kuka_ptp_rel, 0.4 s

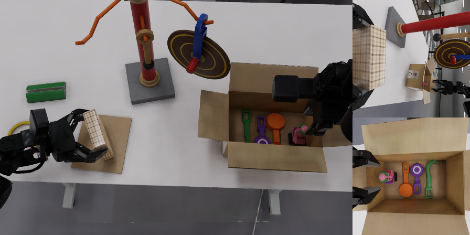R joints -60 -49 77 -98 12 47 75, 475 -254 129, 1 0 -100, 100 1 1, 41. L joints -18 52 -51 -67 44 -27 -42, 431 243 72, 44 -83 -34, -88 -47 1, 94. Camera 137 33 861, 40 4 -91, 9 -100 0

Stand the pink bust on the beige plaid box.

R: GRIP(41.8)
L: PTP_REL {A1 0.28, A2 3.88, A3 0.26, A4 -6.37, A5 1.00, A6 3.02, A7 1.72}
L: GRIP(88.4)
